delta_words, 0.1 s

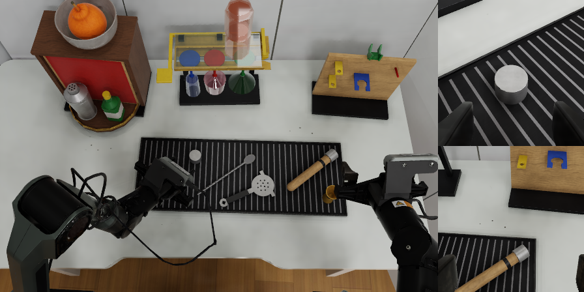R 292 744 269, -4 58 81, 100 1 4, 80. L -95 942 339, 51 50 70, 80 1 -60, 52. Camera 1001, 0 92 39, 100 0 0

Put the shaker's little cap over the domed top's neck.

R right 0 tipaway 0 open 1 L right 16 down 15 away 23 tipaway 0 open 1
